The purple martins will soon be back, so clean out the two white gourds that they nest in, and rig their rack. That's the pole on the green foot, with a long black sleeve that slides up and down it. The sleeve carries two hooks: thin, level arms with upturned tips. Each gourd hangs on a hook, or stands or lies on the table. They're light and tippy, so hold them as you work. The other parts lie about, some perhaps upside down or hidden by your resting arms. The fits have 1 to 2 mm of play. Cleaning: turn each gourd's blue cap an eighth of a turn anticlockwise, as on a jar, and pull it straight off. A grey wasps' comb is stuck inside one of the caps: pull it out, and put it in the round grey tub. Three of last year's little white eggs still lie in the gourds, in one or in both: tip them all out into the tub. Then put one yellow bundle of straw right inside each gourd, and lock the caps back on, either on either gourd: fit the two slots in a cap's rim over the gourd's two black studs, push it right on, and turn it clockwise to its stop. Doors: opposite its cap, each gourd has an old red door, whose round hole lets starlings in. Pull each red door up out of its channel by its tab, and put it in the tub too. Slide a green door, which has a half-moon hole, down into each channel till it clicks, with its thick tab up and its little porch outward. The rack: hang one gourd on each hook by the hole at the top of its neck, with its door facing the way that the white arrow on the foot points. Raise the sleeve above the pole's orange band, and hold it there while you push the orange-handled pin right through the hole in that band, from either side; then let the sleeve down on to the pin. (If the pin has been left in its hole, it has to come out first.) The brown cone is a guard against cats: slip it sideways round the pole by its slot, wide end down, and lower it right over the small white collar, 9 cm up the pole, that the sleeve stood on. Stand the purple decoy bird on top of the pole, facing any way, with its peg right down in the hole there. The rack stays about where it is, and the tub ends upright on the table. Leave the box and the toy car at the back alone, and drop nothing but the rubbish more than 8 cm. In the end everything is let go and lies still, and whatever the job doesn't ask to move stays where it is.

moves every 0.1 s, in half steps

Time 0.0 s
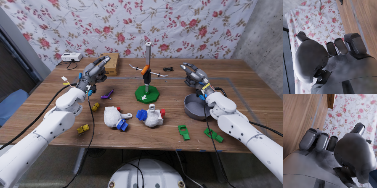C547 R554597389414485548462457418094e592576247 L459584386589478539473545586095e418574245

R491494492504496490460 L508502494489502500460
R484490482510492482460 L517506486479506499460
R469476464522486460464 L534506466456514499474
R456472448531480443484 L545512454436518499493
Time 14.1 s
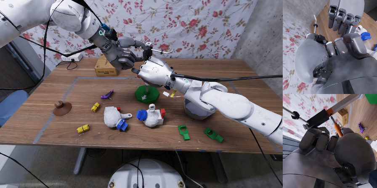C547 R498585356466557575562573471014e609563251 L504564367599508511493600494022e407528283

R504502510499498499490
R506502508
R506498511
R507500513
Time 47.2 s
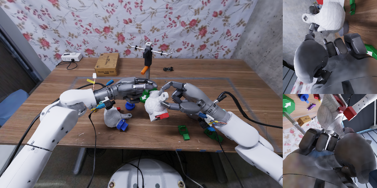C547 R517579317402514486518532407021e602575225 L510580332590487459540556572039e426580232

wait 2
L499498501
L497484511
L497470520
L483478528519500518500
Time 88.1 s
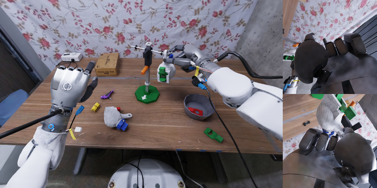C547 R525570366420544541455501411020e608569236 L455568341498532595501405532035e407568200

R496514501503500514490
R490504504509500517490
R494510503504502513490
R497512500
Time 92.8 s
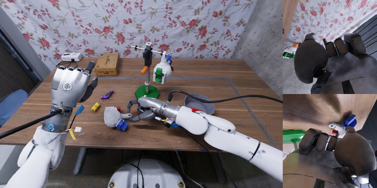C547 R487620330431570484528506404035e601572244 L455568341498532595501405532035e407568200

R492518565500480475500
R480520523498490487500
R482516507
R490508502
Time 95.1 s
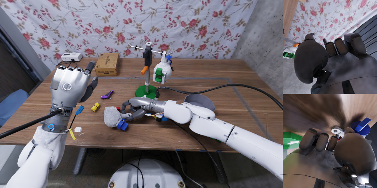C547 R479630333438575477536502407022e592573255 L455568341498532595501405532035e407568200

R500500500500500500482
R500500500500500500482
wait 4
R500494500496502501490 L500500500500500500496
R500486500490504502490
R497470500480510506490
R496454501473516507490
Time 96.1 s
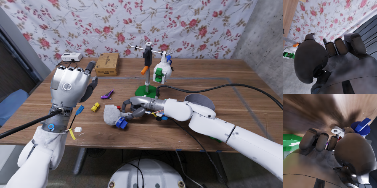C547 R479627333435571473531492405022e591573254 L455568341498532595501405532034e407567199

R482442499453526513490 L506498486497498506500
R469432495438532518490 L512498473496496510500
R457424492432534520490 L530502432489492520500
R453420493432536520490 L546510399483488528500
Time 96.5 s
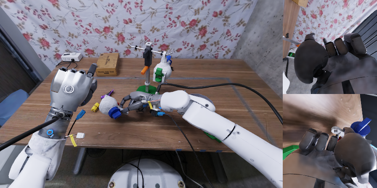C547 R474617333421550463511452413022e587576252 L458567333488535593510407536034e407565194

R453420496432538520490 L555544386485488524500
R453418496431536522490 L550580395487488519500
R458424498441532520490 L530586440489492509500
R463430503449528517490 L513572481492494503500
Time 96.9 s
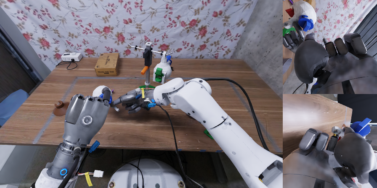C547 R467605332408524467499418442022e573579252 L466579317478539589519412543034e412562182

R476454502472516512490 L497538511
R486474503493506507490 L496518521
R497490503 L497504517
R500496500 L501500507
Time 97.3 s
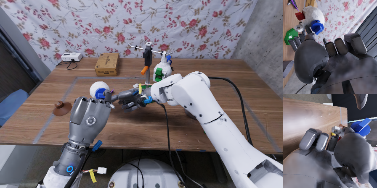C547 R465601332406518470500414449022e567580253 L465583319477539589518412544034e414565184

R500494500
R500494500
hold
hold
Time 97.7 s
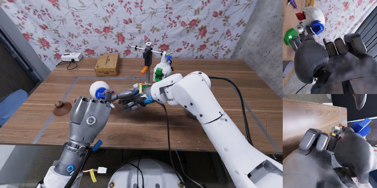C547 R465601332406518471500414448022e567580252 L466583320477539589518412544034e414565184

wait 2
L493506516
L485510530499502499500
L485510536
L488506533
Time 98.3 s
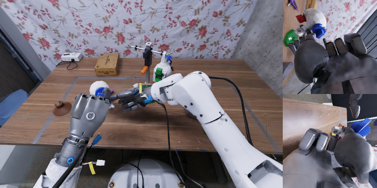C547 R465601332406518471500414448022e567580252 L464585324478540589518412545034e413566187

L493506524
L493504521
L496502516
L496502510
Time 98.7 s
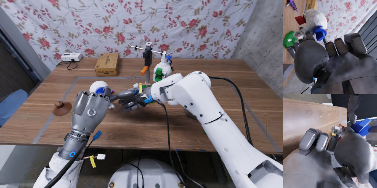C547 R465601332406518471500414449022e567580252 L463586328478540589518412544034e413568190

L497500506
hold
hold
hold
hold
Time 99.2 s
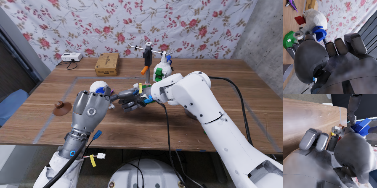C547 R465601332406518471500414448022e567580252 L463586328478540589518412544034e414568190

L499500501500498500468
L499500501500498500468
L500500500500500500493
L499500499500500500493
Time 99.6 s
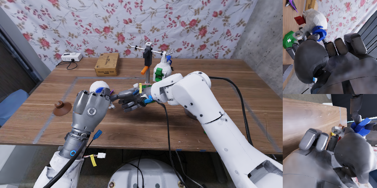C547 R465601332406518471500414449022e567580252 L463586328477540589518412544011e414568190

L499500499500500500493
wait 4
R500500500500500500514
R500500500500500500514
R501500501500500500513
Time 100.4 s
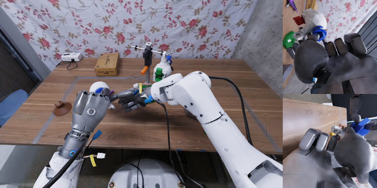C547 R465601332406517470500414448029e567580252 L462586328477540589518412544011e414568190

hold
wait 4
R504500501
R517498505
R527496510
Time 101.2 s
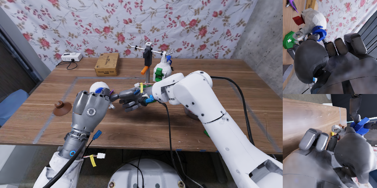C547 R466600333406517470501414449029e569580252 L462586328477540589518412544011e414568190

R544492515504500499500
R554488516507500499500
R568478505535504495500 L506504506482506490493
R575470489562506494500 L511508508463514483493
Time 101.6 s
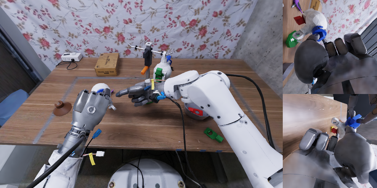C547 R477595337406523476499425434029e578579248 L463589329482550585515416553011e410566191

R573476465575506492500 L516500510447522476493
R573488457576504491500 L517498511437526472493
R562496451573496494500e601474391 L519492515436528471493
R552504456571488494500e587464423 L517490520436528471493
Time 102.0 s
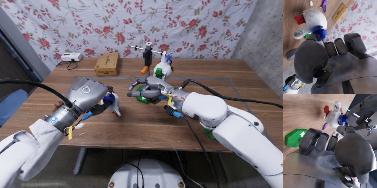C547 R489586331406535493497474404030e596578228 L468593330510585552511447584011e395555201

R539518463568478494500 L513490524436528471493
R527522470566470495500 L509490531437526472493
R515524479565464494500 L503492540437524472493
R506518486565460494500 L506494542437524470493
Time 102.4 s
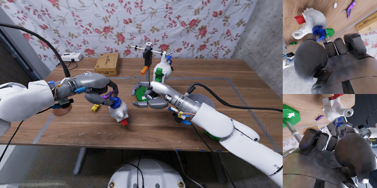C547 R493588324409541490520522405030e602575229 L472595331537593500521491597011e389550222

R486518497542472497500 L508496544439524471493
R469520506521486498500 L510496544439524471493
R469512500508496500500 L512490539457516475493
R482506499 L516486535473510482493
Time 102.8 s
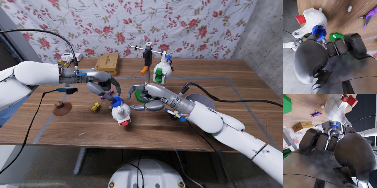C547 R489591324411544488530536412030e599575238 L473597335549578461536523590011e395553245

R493502501 L513488518487506490493
R496502499 L507492510
L504492504
hold
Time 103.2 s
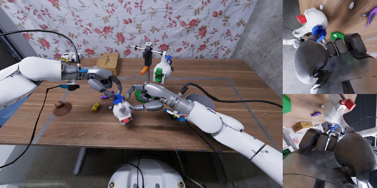C547 R488591324411544488529536412030e598576238 L474596337551575457538525589011e397554249

L504498499
L503498497
hold
hold
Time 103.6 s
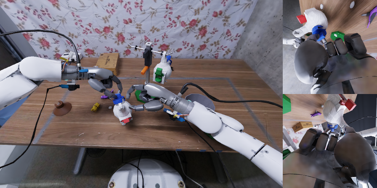C547 R488591324411544488529536412030e598576238 L474596337551575457538525589011e397554250

hold
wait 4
R490510496507500504509
R480522492514500506509
R476524493510498504505
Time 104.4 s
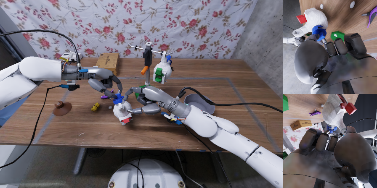C547 R486594322410542491529542414037e595577239 L474596337551575457538525589011e397554250

R476516499504500504500
R479510502
R477508497
R482506499
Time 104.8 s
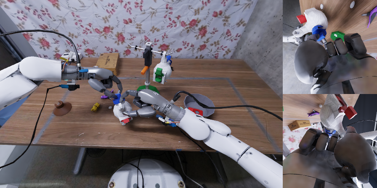C547 R482597322409541491528544414037e591578240 L474596337551575457538525589011e397554250

R486504500
R490504502
R493502501
hold
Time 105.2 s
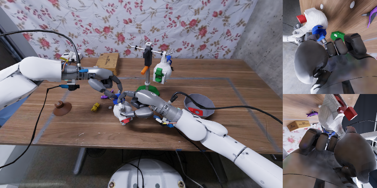C547 R480597322409541491528544414037e590579240 L474596337551575457538525589011e397554250

hold
hold
hold
R501500501500500500460
R500500500500500500460
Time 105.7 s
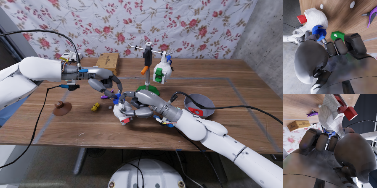C547 R480598322409541491528544414021e590579240 L474596337551575457538525589011e397554249

R500500500500500500482
R500500500500500500482
R500500500500500500482
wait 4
R496500499503506497490 L500500500496486507493
R493502499504514493490 L500500500492472514493
R491500492506518491490 L499500493492468517493
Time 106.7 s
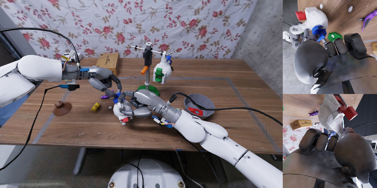C547 R478598323410545498524545414021e590580236 L474596338552576461524530592011e394552245

R491502489504518493490 L500500489490470516493
R493502490504518493490 L501500490490468516493
R493502493504518493490 L501500493492468517493
R493500493504520493490 L503498491492470517493
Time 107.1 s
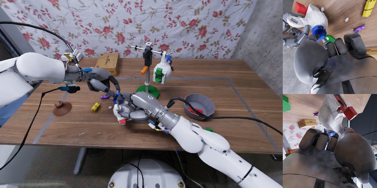C547 R477598322414550511516547413021e590581227 L473596338552579468498539592011e391550240

R491500494504520493490 L503498494490470516493
R496500496503512497490 L504496496496482510493
L506494497
hold
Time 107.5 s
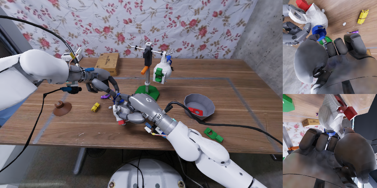C547 R476598321416551518511548413021e588582222 L474596337550581471486541590011e391550241

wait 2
L500494503
L499490504
L497488506
L496486507
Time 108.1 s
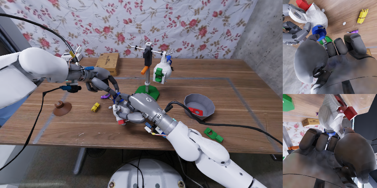C547 R476598321416551518511549413021e588582221 L473595337550582471486541590011e391550241

L494484509
L494486509
L494486509
L494484509
